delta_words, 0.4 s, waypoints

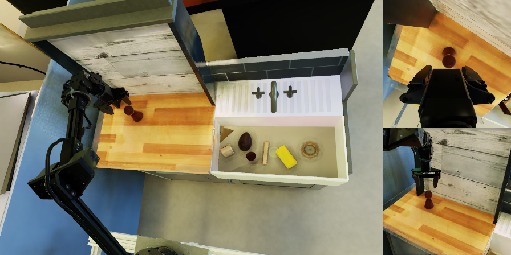R -409 592 297, -2 100 0, 91 2 41, 53. Camera 792, -29 91 31, 95 30 0

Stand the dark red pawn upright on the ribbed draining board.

R right 1 down 17 tipright 1 close 1
